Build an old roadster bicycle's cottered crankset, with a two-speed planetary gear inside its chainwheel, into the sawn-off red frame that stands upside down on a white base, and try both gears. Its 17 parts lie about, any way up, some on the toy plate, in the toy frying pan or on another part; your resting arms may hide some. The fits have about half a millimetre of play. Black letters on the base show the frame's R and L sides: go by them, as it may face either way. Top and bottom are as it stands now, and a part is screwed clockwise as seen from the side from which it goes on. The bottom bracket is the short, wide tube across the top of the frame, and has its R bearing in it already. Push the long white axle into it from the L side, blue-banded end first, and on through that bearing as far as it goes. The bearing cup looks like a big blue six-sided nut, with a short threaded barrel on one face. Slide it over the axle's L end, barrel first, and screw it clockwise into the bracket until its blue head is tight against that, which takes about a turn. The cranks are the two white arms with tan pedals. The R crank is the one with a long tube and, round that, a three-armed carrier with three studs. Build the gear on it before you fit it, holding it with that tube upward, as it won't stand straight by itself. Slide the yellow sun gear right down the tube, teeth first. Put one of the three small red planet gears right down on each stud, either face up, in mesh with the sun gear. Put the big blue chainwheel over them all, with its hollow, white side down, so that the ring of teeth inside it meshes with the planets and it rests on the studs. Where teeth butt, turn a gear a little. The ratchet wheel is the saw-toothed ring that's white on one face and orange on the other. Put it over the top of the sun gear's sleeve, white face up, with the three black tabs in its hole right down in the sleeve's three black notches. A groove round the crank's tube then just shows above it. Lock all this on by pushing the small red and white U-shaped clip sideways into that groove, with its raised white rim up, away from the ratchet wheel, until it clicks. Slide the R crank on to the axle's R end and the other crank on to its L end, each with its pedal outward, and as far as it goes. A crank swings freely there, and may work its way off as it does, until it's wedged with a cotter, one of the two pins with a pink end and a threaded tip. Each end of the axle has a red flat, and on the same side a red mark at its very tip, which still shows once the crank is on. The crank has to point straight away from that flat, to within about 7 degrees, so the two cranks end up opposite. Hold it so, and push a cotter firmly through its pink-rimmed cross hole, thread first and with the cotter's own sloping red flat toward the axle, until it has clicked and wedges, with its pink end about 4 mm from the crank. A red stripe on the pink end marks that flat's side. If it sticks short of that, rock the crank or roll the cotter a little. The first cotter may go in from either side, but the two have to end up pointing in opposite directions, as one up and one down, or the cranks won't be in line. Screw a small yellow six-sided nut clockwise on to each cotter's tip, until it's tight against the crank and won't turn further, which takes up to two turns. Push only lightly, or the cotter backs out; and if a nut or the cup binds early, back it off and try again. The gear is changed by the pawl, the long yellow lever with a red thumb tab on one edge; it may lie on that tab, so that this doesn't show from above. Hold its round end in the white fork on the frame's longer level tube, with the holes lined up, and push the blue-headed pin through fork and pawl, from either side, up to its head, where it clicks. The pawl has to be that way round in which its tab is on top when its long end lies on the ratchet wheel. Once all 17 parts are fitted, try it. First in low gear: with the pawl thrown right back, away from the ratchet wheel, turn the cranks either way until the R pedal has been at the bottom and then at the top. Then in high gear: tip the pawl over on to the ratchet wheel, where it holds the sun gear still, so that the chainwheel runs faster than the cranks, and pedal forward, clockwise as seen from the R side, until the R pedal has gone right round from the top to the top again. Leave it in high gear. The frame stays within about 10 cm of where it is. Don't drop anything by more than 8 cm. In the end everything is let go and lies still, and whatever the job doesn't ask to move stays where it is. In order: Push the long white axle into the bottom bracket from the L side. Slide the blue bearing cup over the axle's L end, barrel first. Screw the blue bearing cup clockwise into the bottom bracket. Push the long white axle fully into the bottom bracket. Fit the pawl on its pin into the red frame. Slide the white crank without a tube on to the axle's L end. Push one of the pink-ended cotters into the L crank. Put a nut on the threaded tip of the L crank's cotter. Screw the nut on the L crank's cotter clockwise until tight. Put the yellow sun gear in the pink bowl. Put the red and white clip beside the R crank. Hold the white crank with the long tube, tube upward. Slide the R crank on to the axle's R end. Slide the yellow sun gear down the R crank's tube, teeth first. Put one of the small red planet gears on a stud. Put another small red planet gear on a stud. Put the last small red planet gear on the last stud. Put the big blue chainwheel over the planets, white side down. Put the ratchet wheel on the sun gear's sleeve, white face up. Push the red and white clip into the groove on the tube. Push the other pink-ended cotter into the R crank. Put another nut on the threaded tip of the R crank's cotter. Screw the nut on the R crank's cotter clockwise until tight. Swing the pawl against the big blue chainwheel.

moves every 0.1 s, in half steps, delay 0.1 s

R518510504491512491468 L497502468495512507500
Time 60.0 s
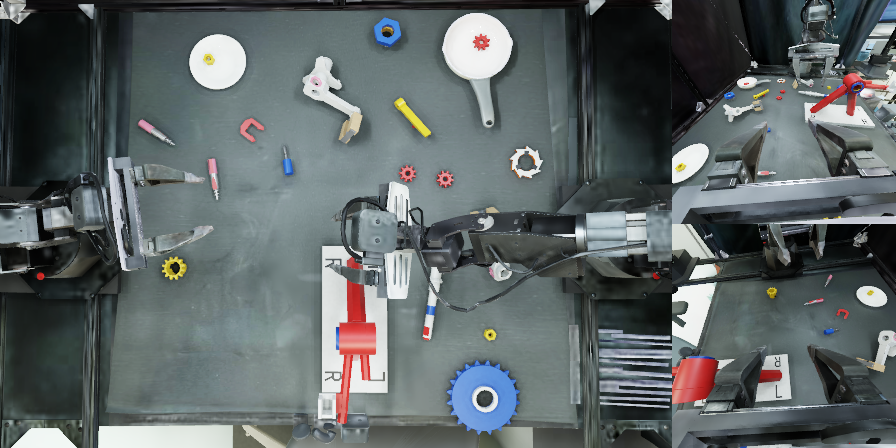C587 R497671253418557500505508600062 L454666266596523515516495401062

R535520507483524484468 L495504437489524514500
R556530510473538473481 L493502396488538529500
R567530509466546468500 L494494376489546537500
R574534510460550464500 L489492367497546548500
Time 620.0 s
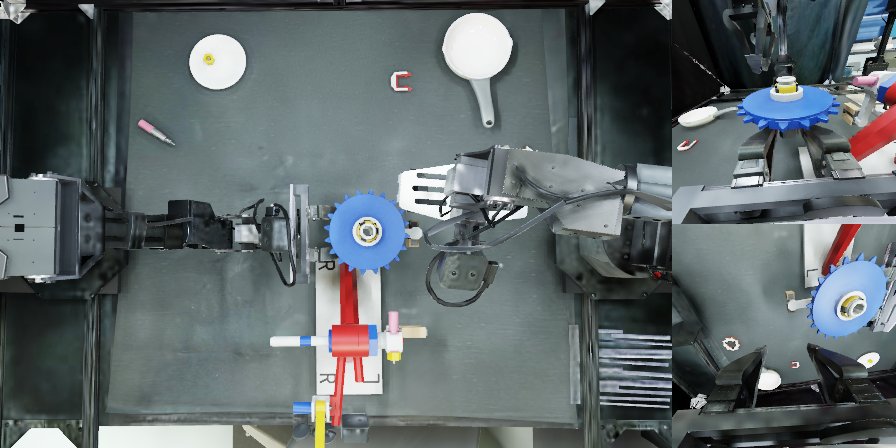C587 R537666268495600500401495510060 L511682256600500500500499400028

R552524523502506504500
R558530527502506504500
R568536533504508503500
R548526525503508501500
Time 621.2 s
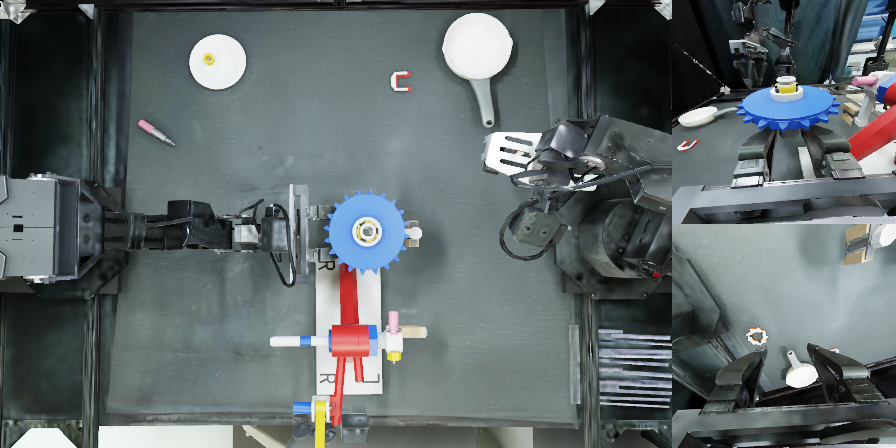C587 R565680282492600504404491525060 L511682256600500500500499400028

R546540520497514495500
R547544519496516493500
R549544522496518493500
R542538517496514493500
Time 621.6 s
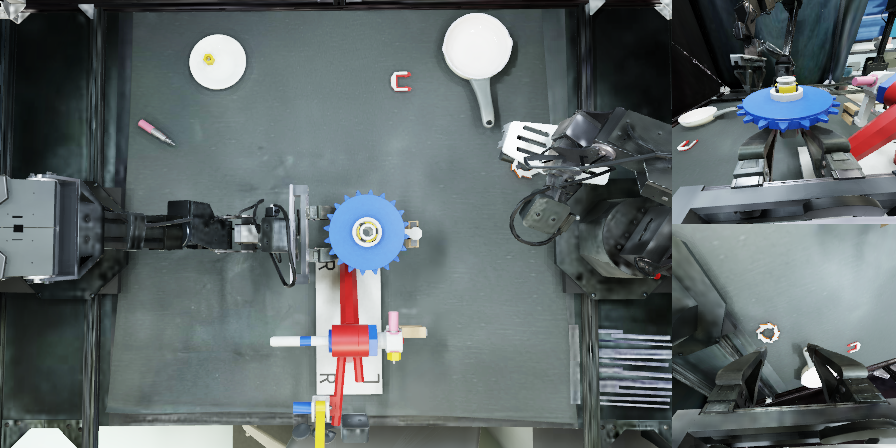C587 R573686286494600505406493533060 L511682256600500500500499400028

R532532511496510493500
R528528506494508492500
R523526506495506494500
R522526504495506494500
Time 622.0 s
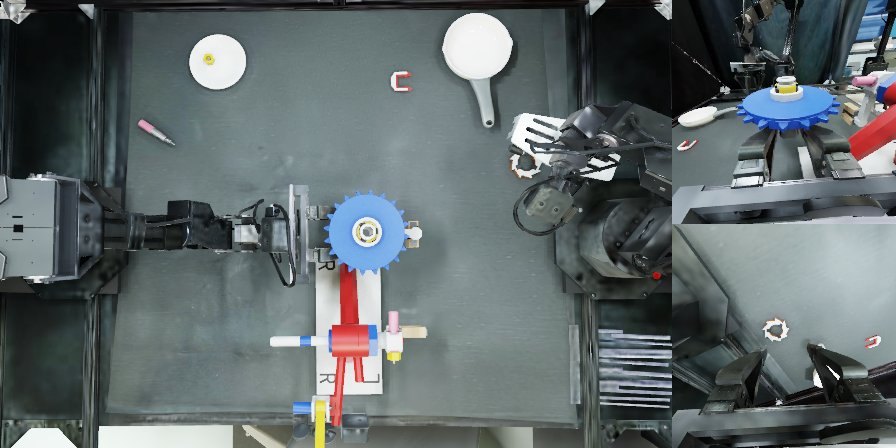C587 R578690288496600504408495539060 L511682256600500500500499400028

R519524502495506494500
R516522501495506494500
R517520503495506494500
R519520502495506494500
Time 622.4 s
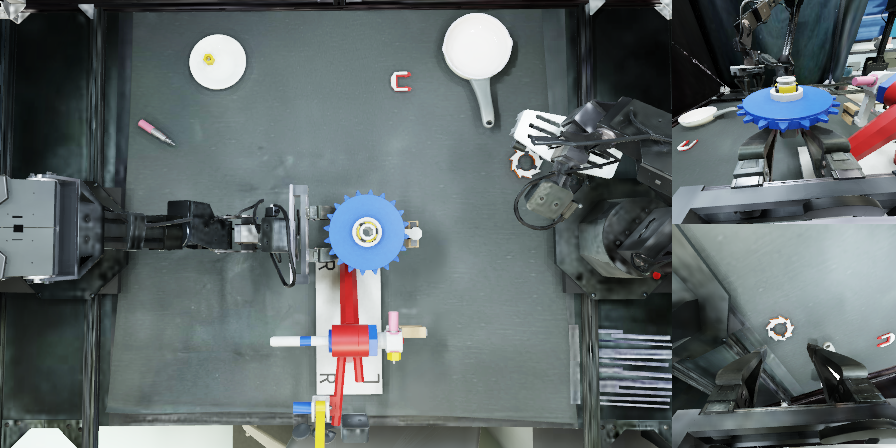C587 R581693289498600502409497542060 L511682256600500500500499400028

R516518501496504496500
R513514498496502496500
R507512496
R504510496
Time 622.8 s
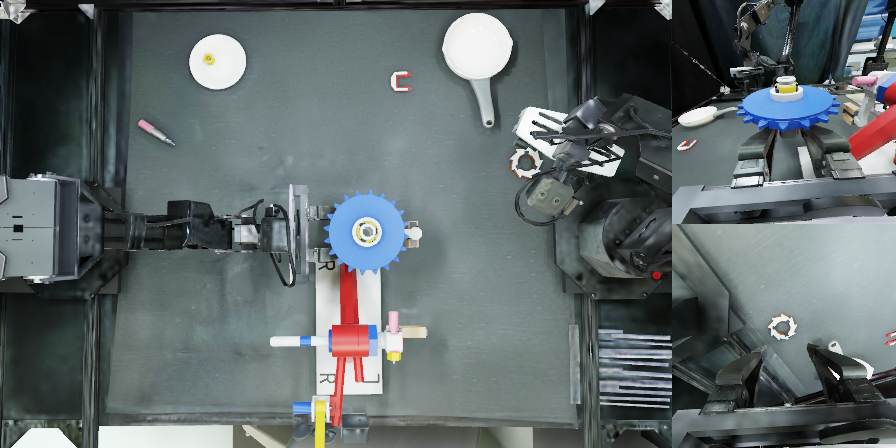C587 R582694290499600502410498544060 L511682256600500500500499400028

R504510496
R504508496
R503506496
R504504498
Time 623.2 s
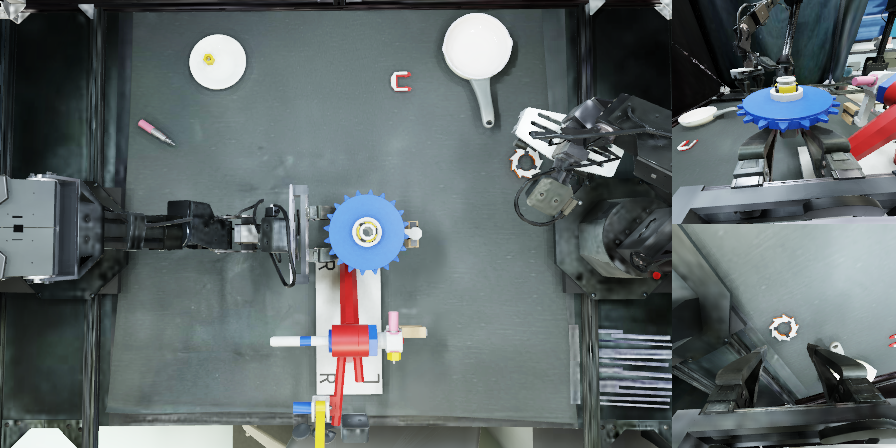C587 R582695290500600500410500544060 L511682256600500500500499400028

hold
hold
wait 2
R500520500
R500536500
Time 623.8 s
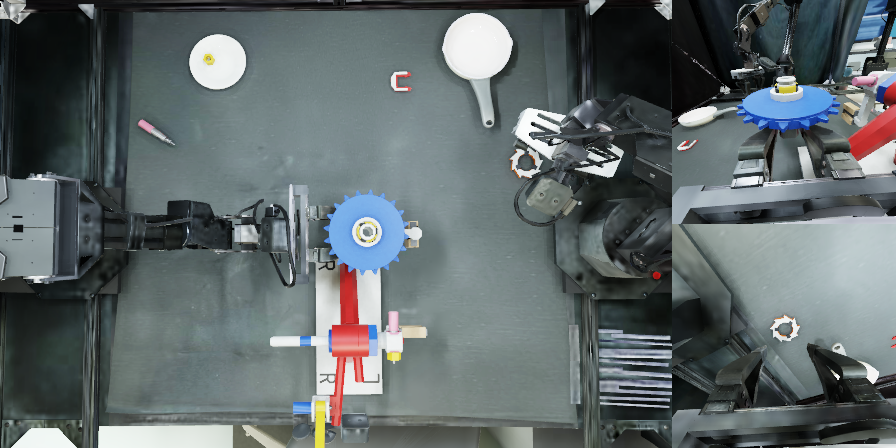C587 R583695290500600500410500544060 L511682256600500500500499400028

R499540498
R497534499
R497528499
R499524498
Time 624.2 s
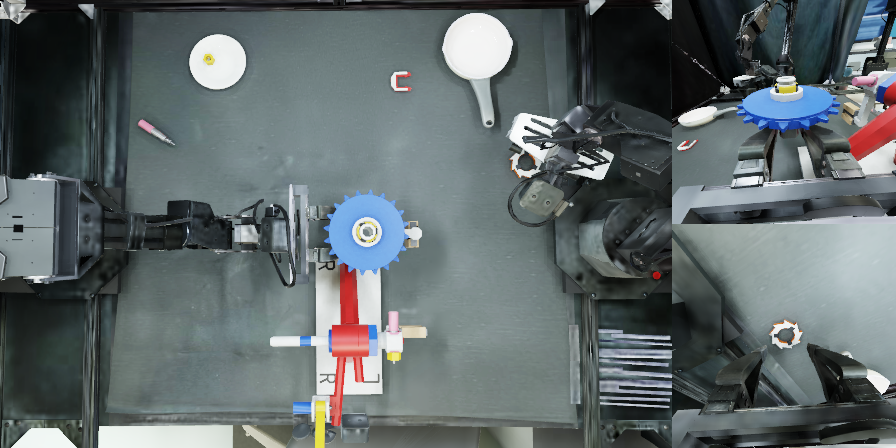C587 R583702290500600500411501545060 L511682256600500500500499400028

R499516498
R499514498
R497514499
R499516498
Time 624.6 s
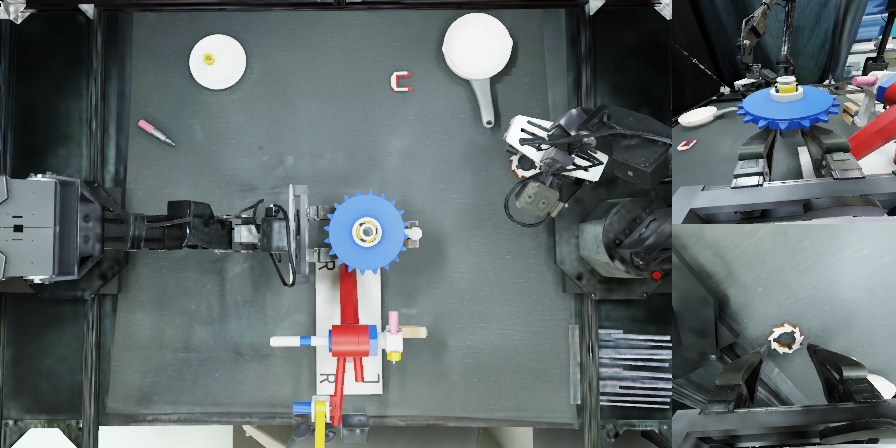C587 R583705290500600500411500545060 L511682256600500500500499400028

R499516498
R499512498
R499506498
hold
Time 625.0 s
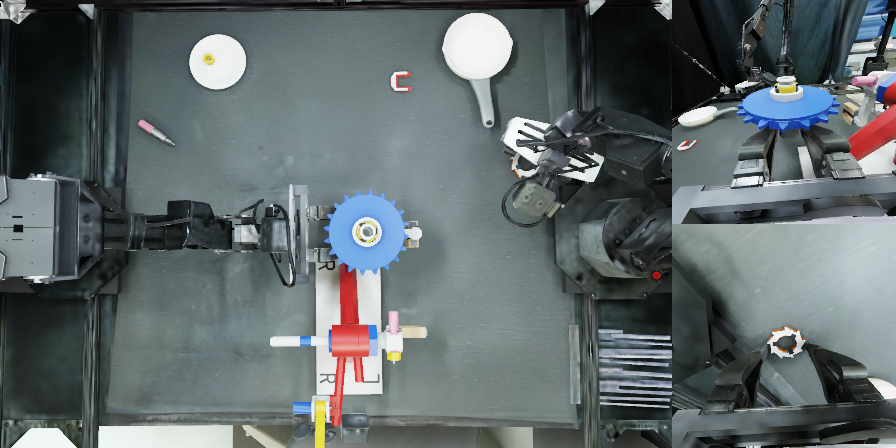C587 R583707290500600500411500545060 L511682256600500500500499400028

hold
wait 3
R498498501500498500495
R497500499500498500495
R497500499500498500494
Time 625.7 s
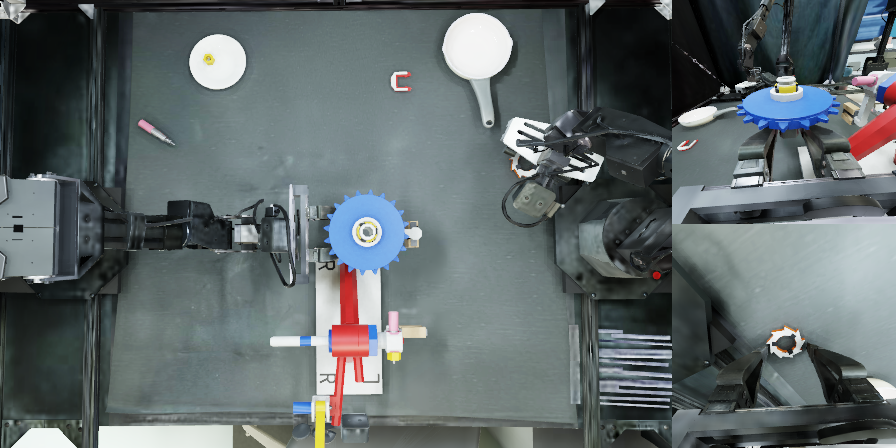C587 R583707290500600500410500545058 L511682256600500500500499400028

R501500497500500500494
R500500500500500500494
R502500499499500498494
R502500499500500500494
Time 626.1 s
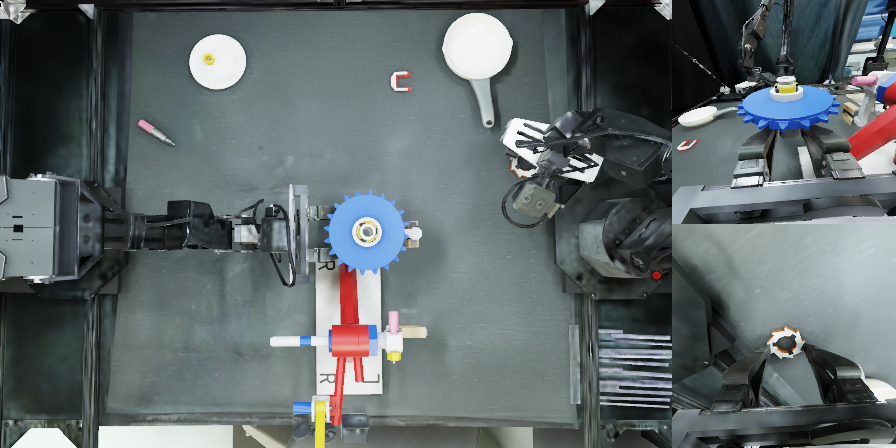C587 R582707290500600500410500544050 L511682256600500500500499400028

R502500499500500500495
R500500500500500500495
R501500502500500500507
hold
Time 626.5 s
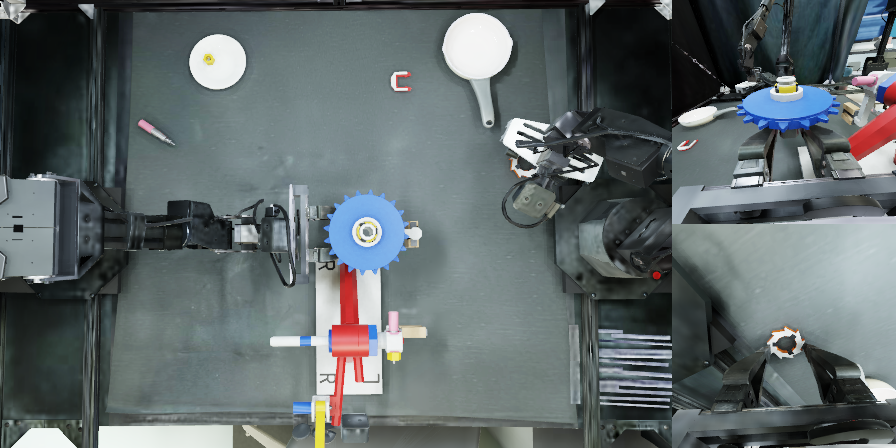C587 R583707290500600500410500544050 L511682256600500500500499400028

hold
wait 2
R500476500
R501452497
R498438501
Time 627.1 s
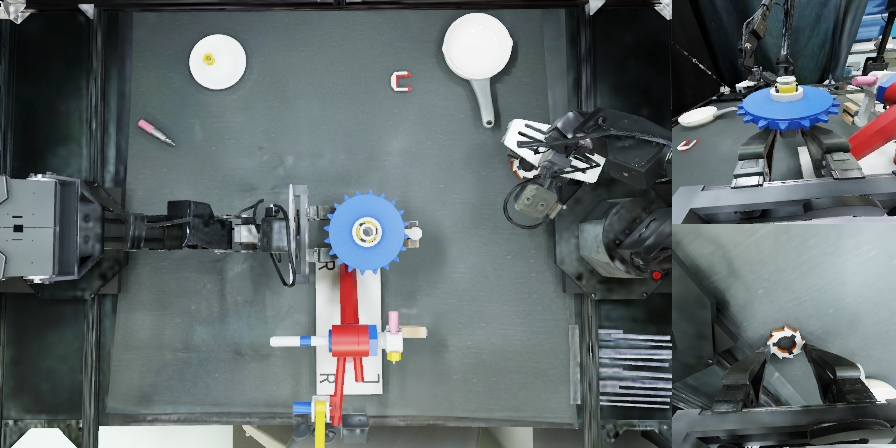C587 R583706289501600499410501544050 L511682256600500500500499400028

R493432508
R491454509
R492474511
R490488512
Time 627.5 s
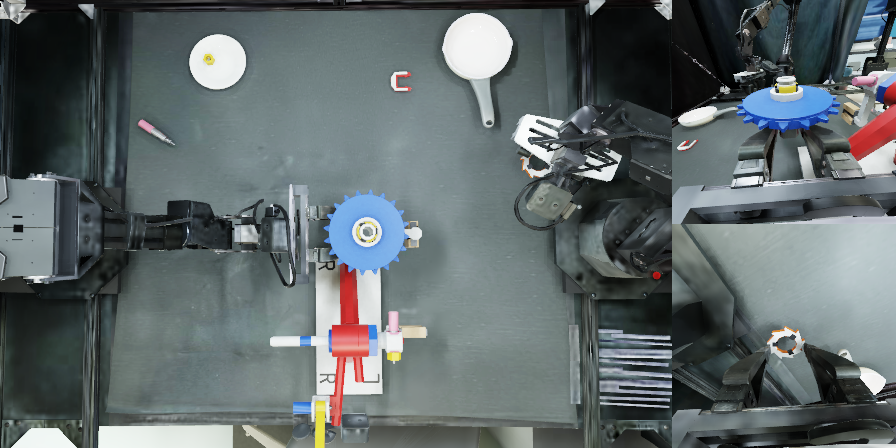C587 R584698288501600499410502543050 L511682256600500500500499400028

R490490512
R492492511
R491492509
R493492508
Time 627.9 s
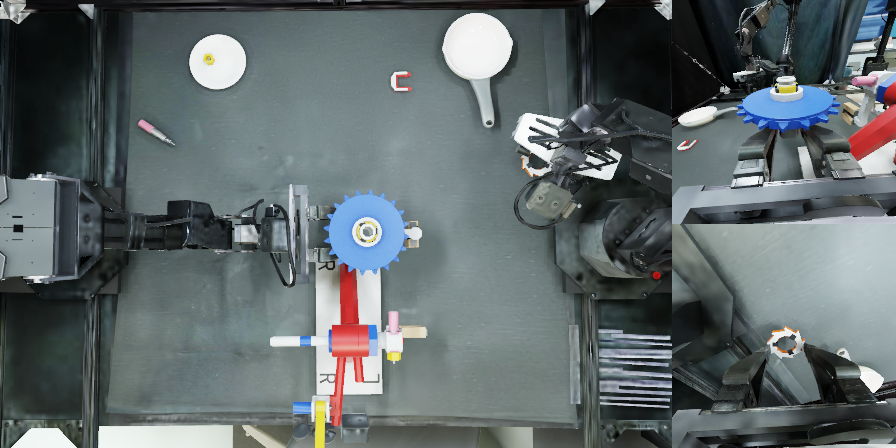C587 R583697289501600499410501543050 L511682256600500500500499400028

R497496504
hold
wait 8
R479478493504490504500
R457456486509480509500
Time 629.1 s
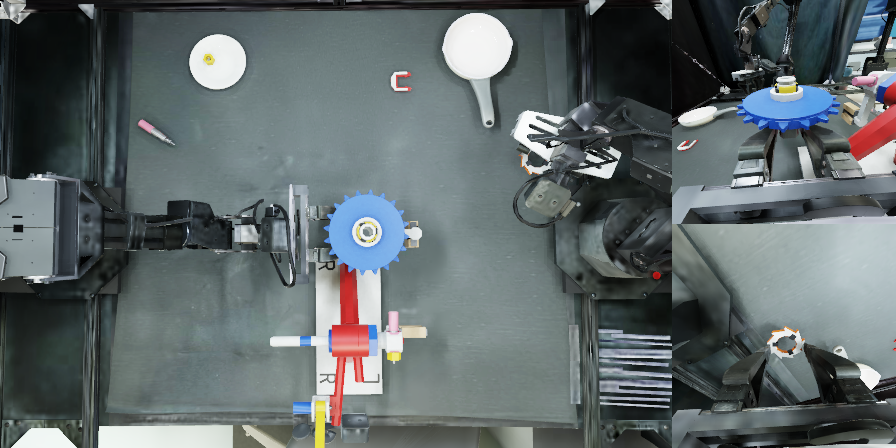C587 R582696289500600500410500544050 L511682256600500500500499400028

R428436469507466510500
R414426458507460510500
R403420455504462507500
R401422454503464505500
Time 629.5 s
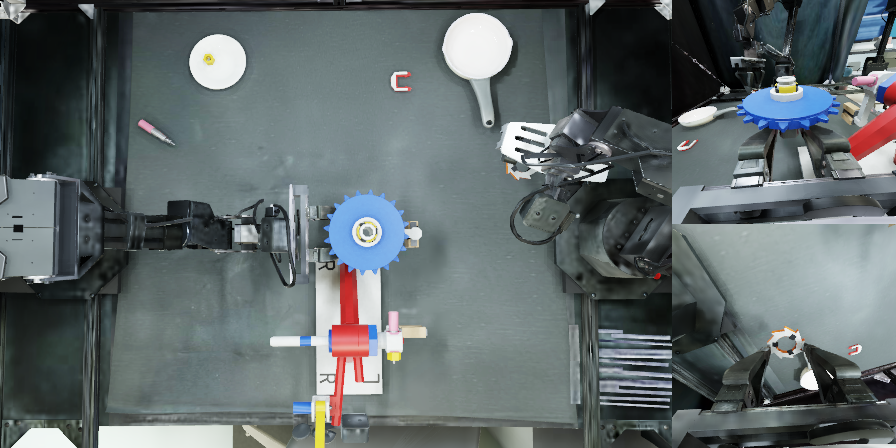C587 R570685285494600504404493527050 L511682256600500500500499400028

R400426452498466501500
R400430452497468499500
R409442456498476496500
R419452460498482496500
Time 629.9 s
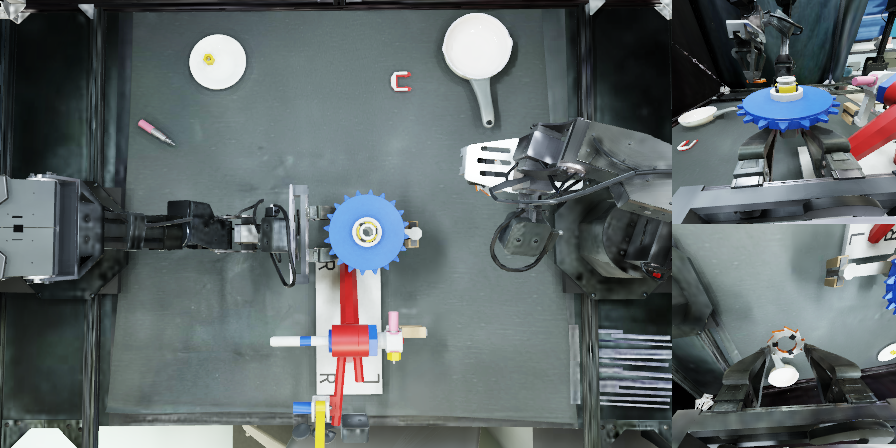C587 R553672277492600503401492508050 L511682256600500500500499400028

R428458464498484496500
R450472476499488498500
R449476474498490496500
R441472471498490496500
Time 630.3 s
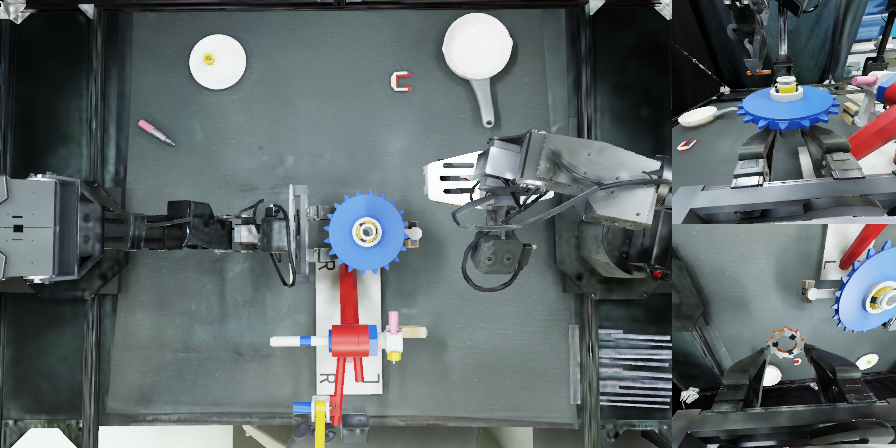C587 R542666272495600501400495500050 L511682256600500500500499400028

R430468463498488496500
R450474471499490498500
R447476471499492498500
R439476468498492496500
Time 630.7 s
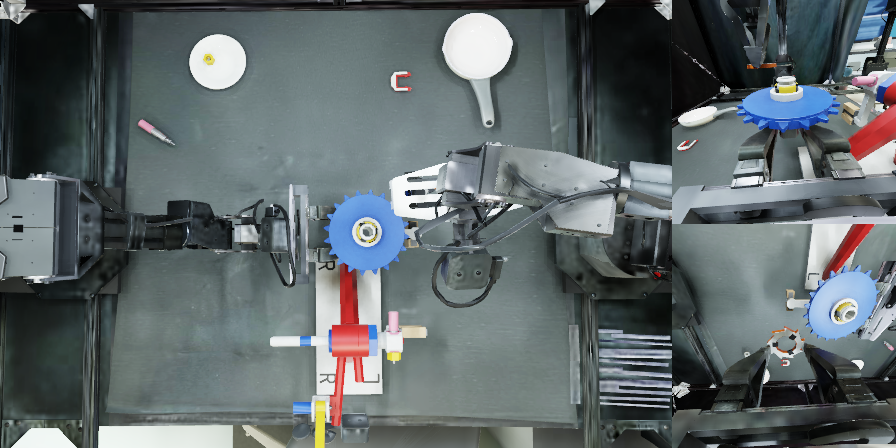C587 R532662268497600500400497495050 L511682256600500500500499400028

R429474462500490496500
R449480470499492498500
R450484471499494498500
R448486472500494500500
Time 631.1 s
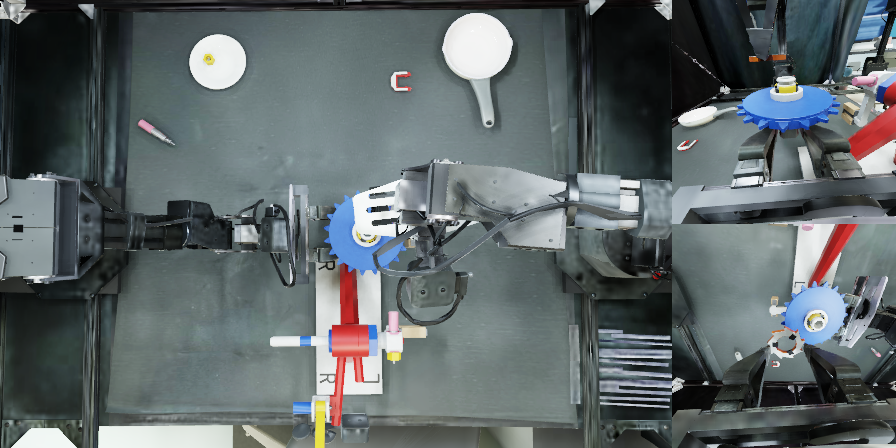C587 R521659263500600500400500492050 L511682256600500500500499400028

R448488472499494498500
R456488471499494498500
R466488477
R478498482
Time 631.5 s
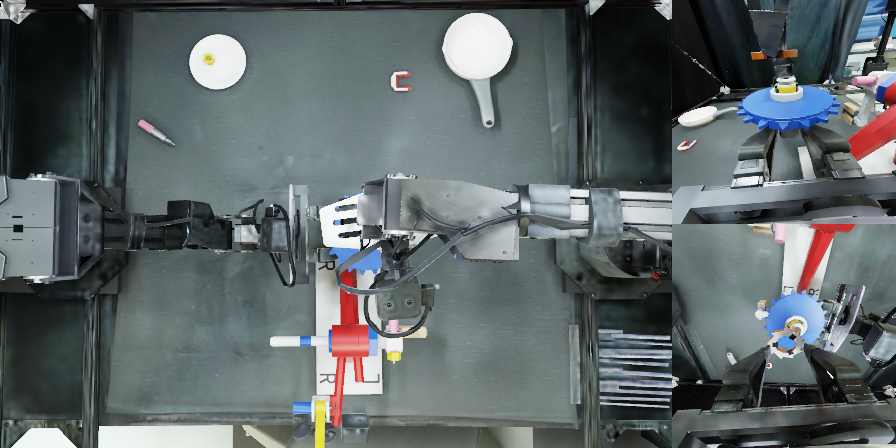C587 R513659260502600500401502490050 L511682256600500500500499400028

R485504488
R492508488
R492506488
R495508489
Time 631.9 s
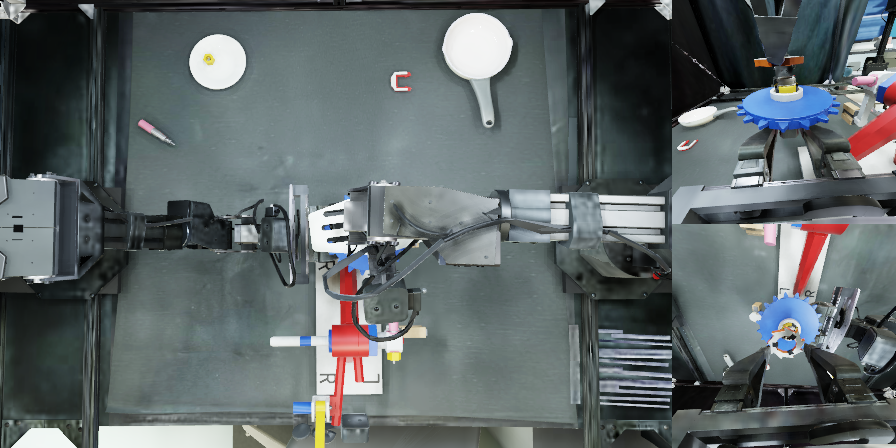C587 R510661259503600500401503490050 L511682256600500500500499400028

R495510489
R497512490
R501508488
R504504491
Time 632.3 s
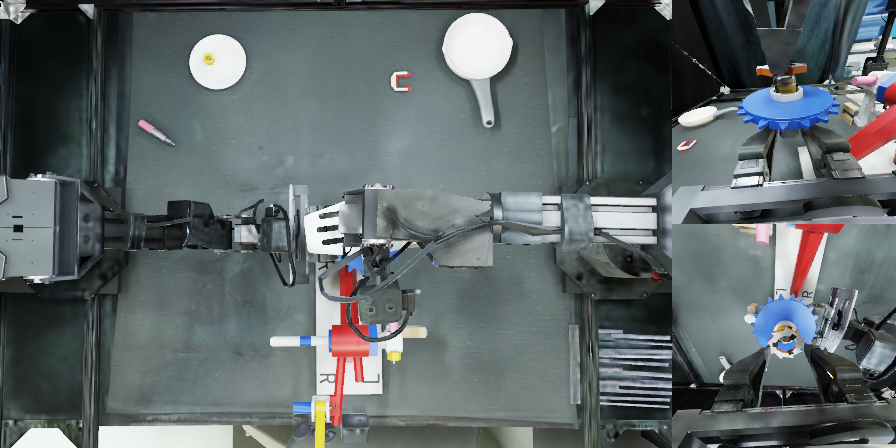C587 R509663259502600500401502490050 L511682256600500500500499400028

R504500491
R504498494
R504498491
R505498493
R504496494
R502494495
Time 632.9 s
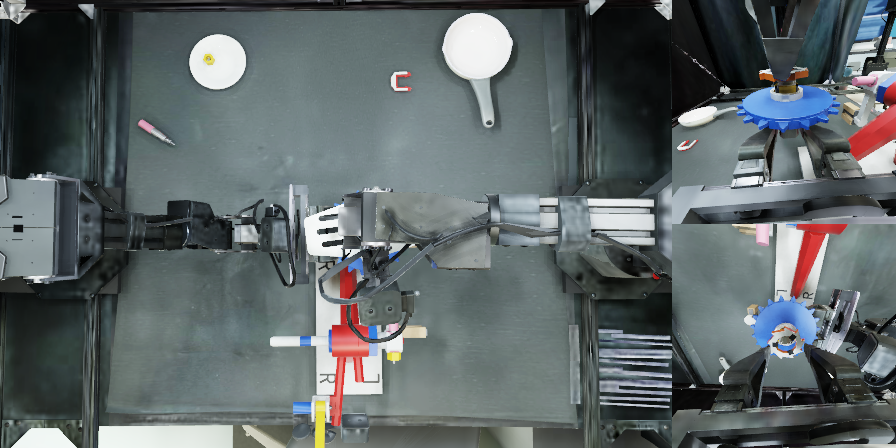C587 R509664258502600500401502489050 L511682256600500500500499400028

R501494497
R504496498
R502494499
R500496500
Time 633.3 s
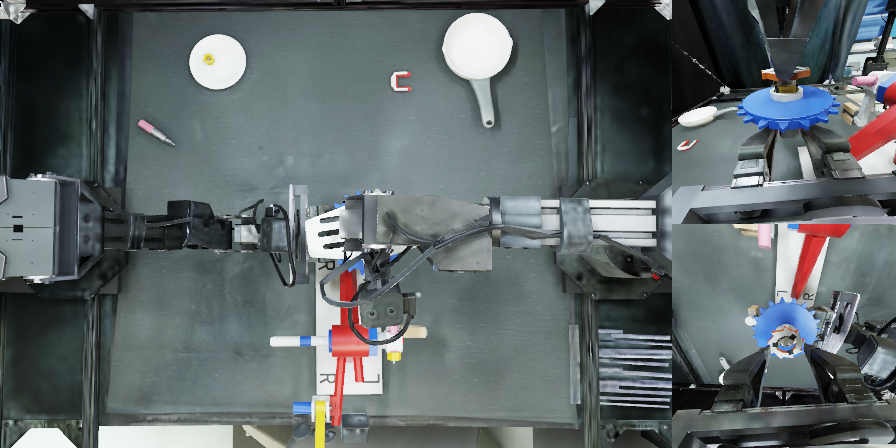C587 R509664257502600500401502489050 L511682256600500500500499400028

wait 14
R500502500
R500504500
R500508500
R500510500
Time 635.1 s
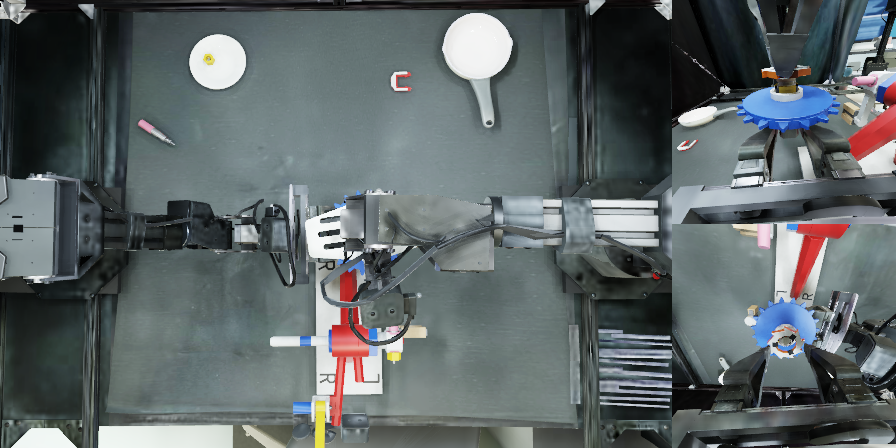C587 R509663257501600500401501489050 L511682256600500500500499400028

R500508500
R502508499
R502508499
R504508498
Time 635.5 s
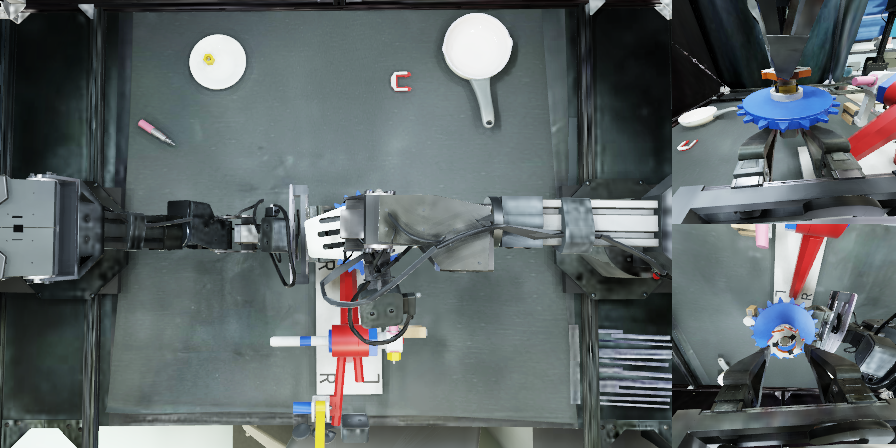C587 R509664257501600500401501489050 L511682256600500500500499400028

R502506499
R500506500
hold
hold
R501504502
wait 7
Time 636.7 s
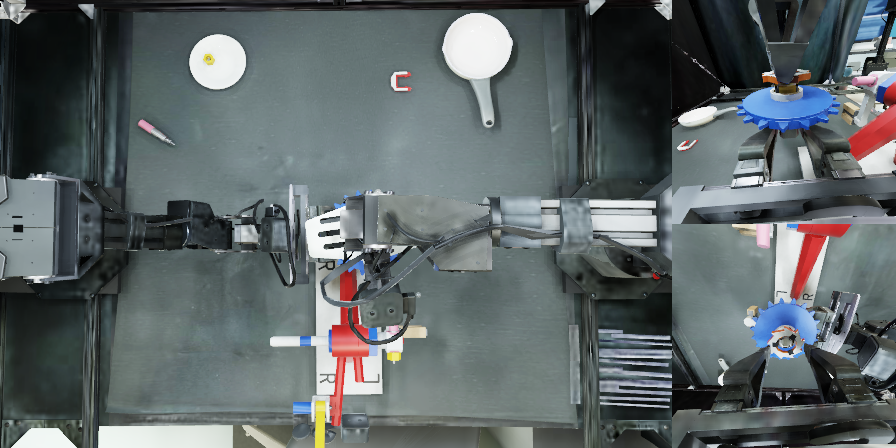C587 R509664257501600500401501489050 L511682256600500500500499400028

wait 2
R500504500
R500504500
R500506500
R500508500
R498508501
R500510500
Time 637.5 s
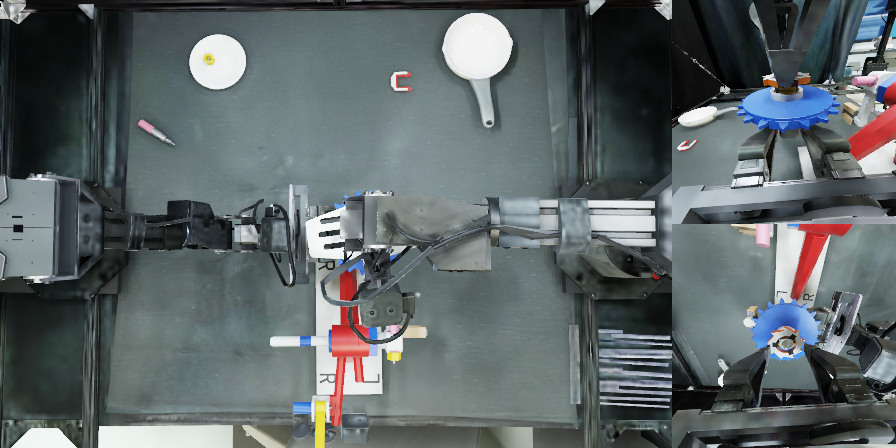C587 R509666257502600500401502489050 L511682256600500500500499400028

R498506501
hold
hold
hold
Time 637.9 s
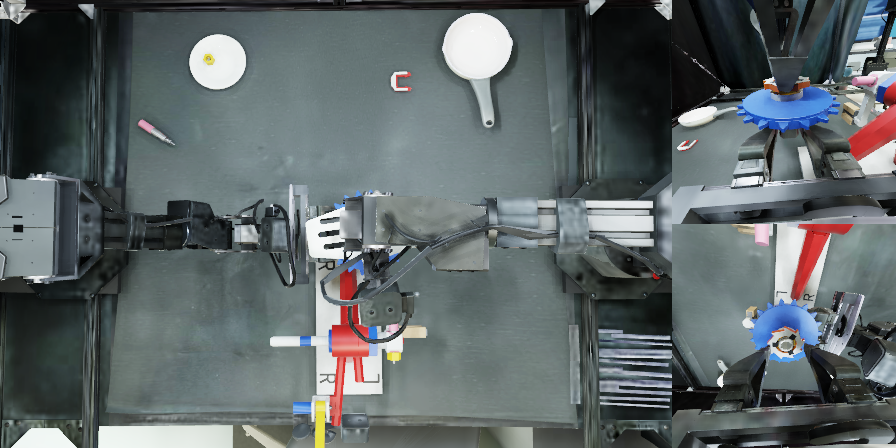C587 R509667257502600500401502489050 L511682256600500500500499400028

hold
R500502500
R501504502
R500506500
R500508500
R500506500
hold
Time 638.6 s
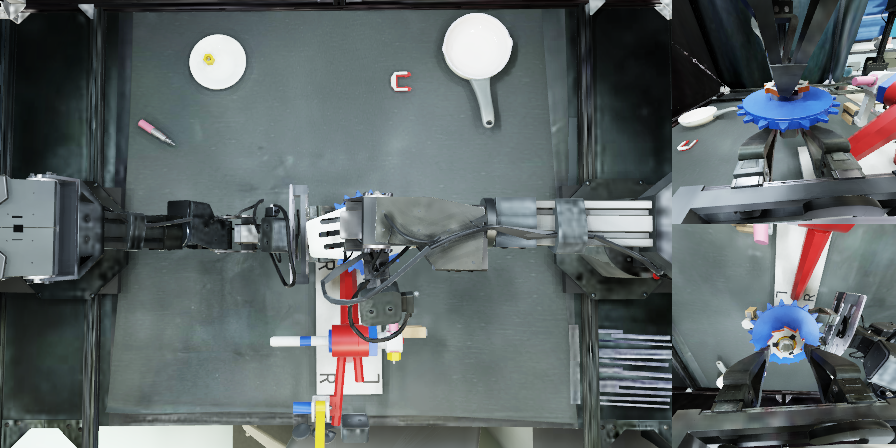C587 R509668257501600500401501489050 L511682256600500500500499400028

hold
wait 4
R500500500501500497514
R499500498500498500512
R498498501500498500507
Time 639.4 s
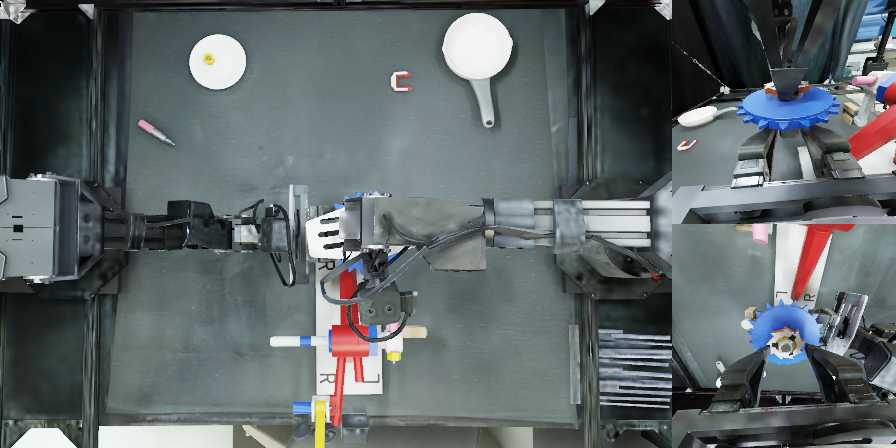C587 R509668257502600500401502489056 L511682256600500500500499400028

R500494500
R500496500
hold
R498496501
R498496501
R498496501
R498496501
R498496501
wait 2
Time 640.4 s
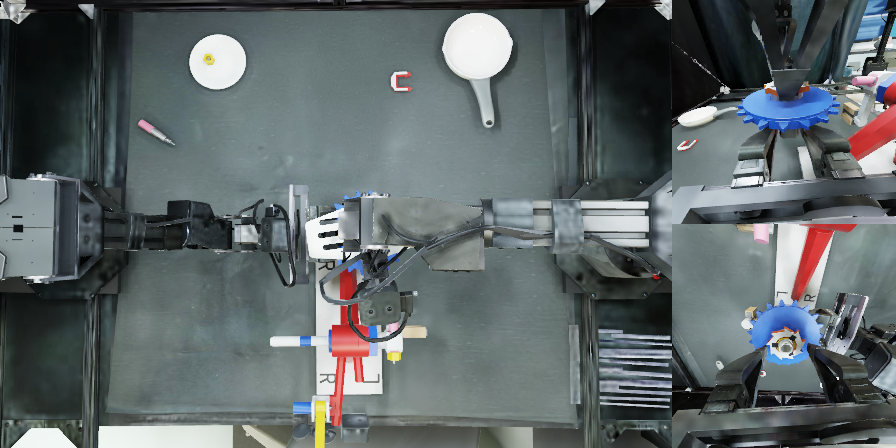C587 R509668257502600500401502488060 L511682256600500500500499400028

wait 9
R502472504500504500500
R503446505
R512468541500530500500
R521498577501554502500
R524530606501570502500
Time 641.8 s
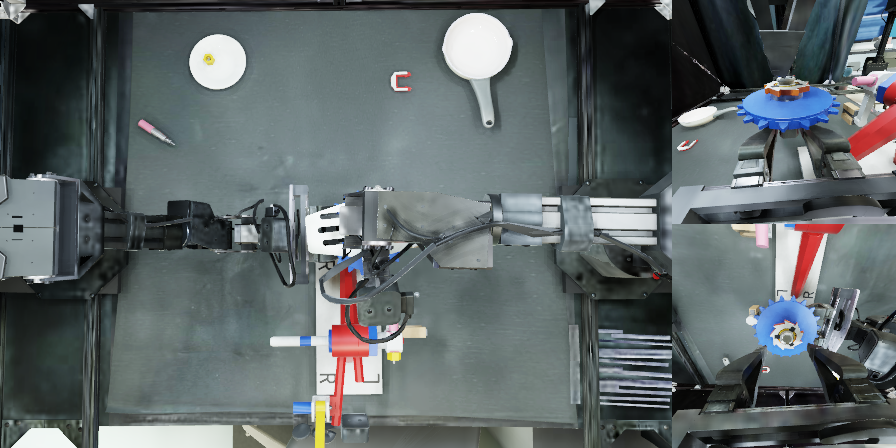C587 R510663260502600500400502497060 L511682256600500500500499400028

R531550614502574499500
R533558611501572497500
R534560608501572497500
R534560608501572497495
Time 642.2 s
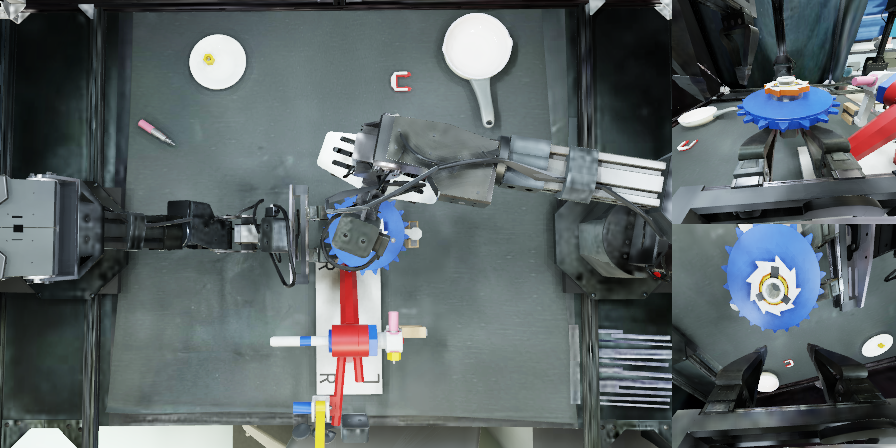C587 R514669279501600500408501540060 L511682256600500500500499400028

R536566607501572497495
R536572607498572496494
R536570607498572496494
R536570607498572496495
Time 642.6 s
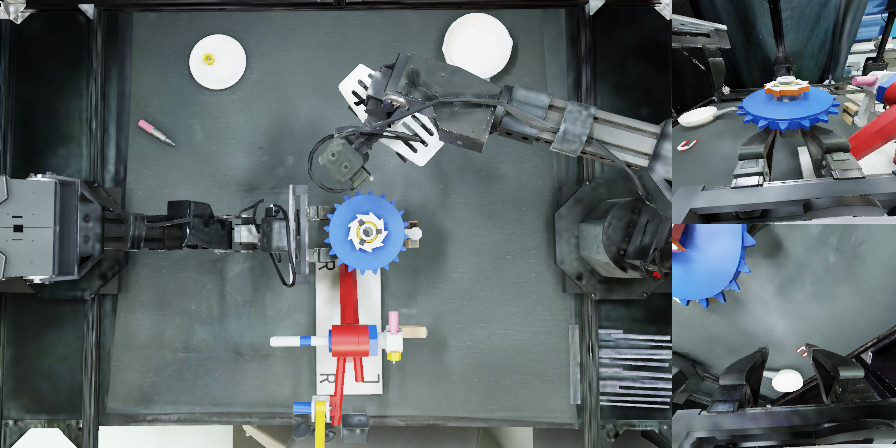C587 R519678297500600500434500575054 L511682256600500500500499400028

R535568605499572498500
R536568603499570498500
R534564604499570498500
R528552587499558498500
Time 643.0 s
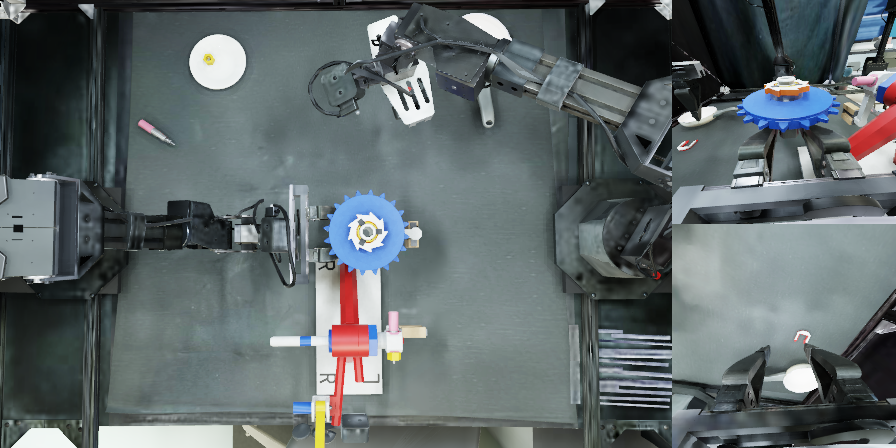C587 R524689315501600500473501596050 L511682256600500500500499400028

R522542572500548500500
R513524543500526500500
R505514522500512500500
R500506509
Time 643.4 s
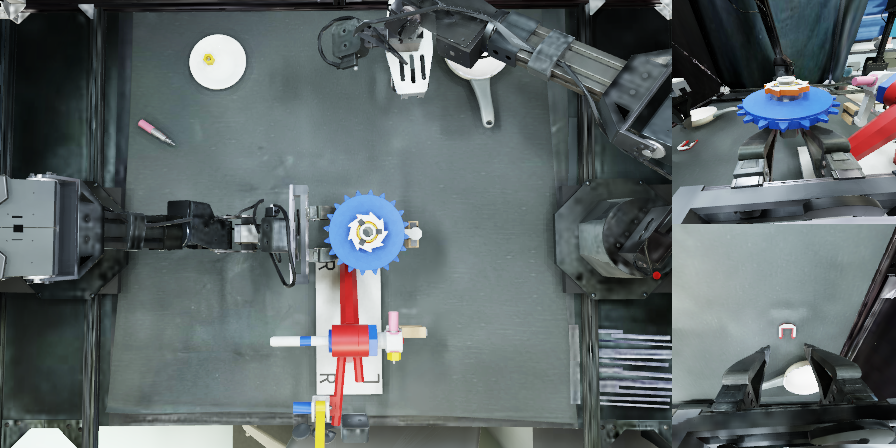C587 R528695325501600499496501600050 L511682256600500500500499400028

R500506504
R502504504
R503504505
R502504504
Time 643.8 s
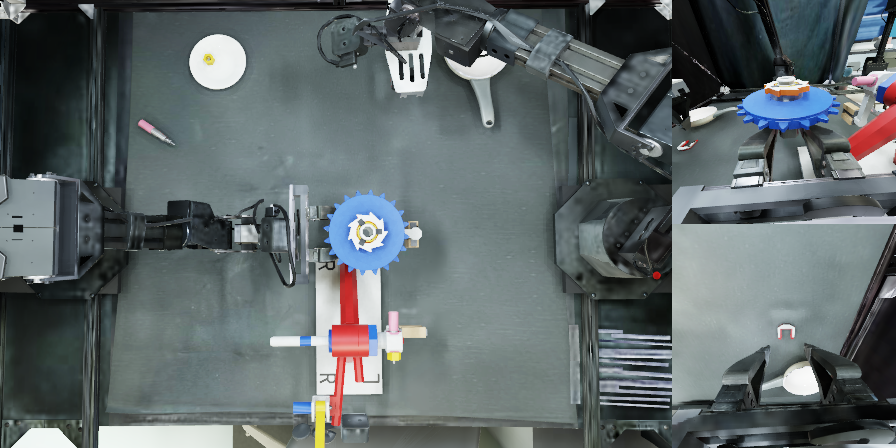C587 R527695325501600499497501600050 L511682256600500500500499400028

R502502504
R504502503
hold
hold
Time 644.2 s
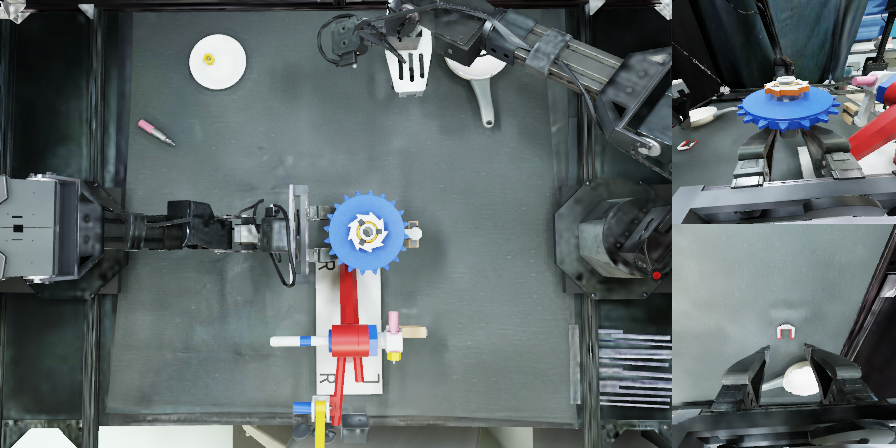C587 R527695326501600499498501600050 L511682256600500500500499400028

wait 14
R500520500
R502538499500502500500
R500544500
R501540497
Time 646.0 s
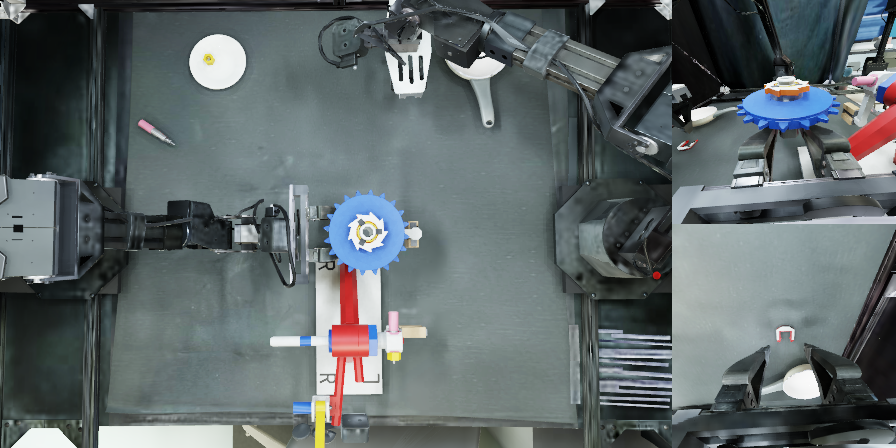C587 R528698326501600500498500600050 L511682256600500500500499400028

R502536499499502498500
R500530500
R500524500
R500520500
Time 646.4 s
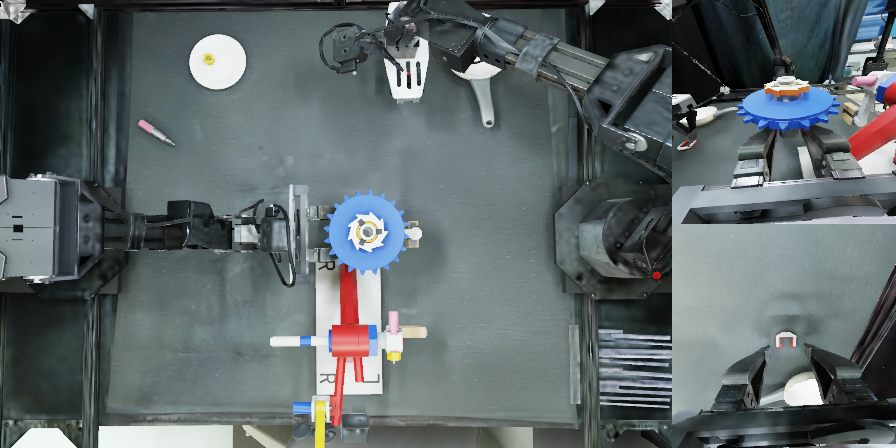C587 R528703326501600499499501600050 L511682256600500500500499400028

R502520499
R501522497
R500522500
R500516500
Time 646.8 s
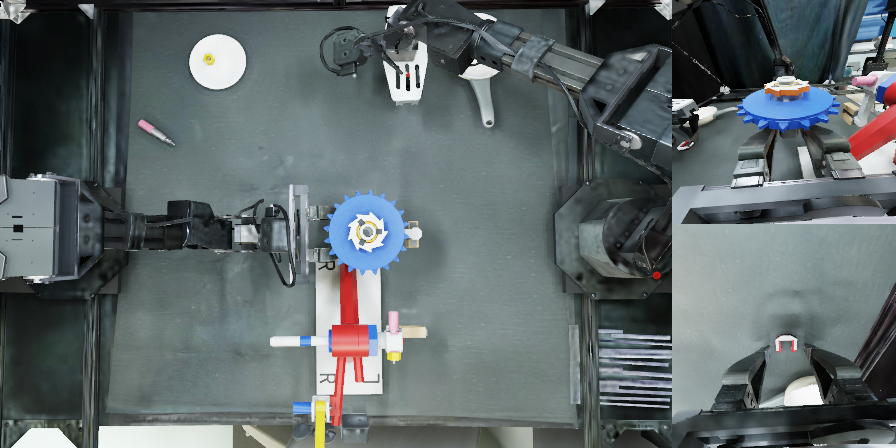C587 R528706326501600499499501600050 L511682256600500500500499400028

R500512500
R501508497
R499506498
R501506497
